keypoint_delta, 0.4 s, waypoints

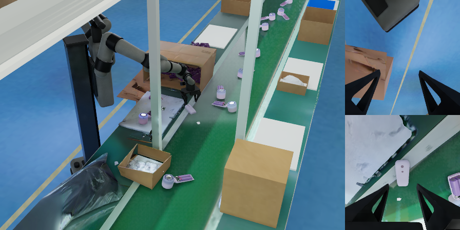R 113 1396 2086, 3 100 -6, 91 -1 42, 67. L -527 1441 2543, 0 100 1, -98 0 19, 89. Base. Camera 1449, 0 58 81, 100 0 0

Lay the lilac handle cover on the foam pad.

R503510499506499498498499493 L500500500500501500500500500 B500500500
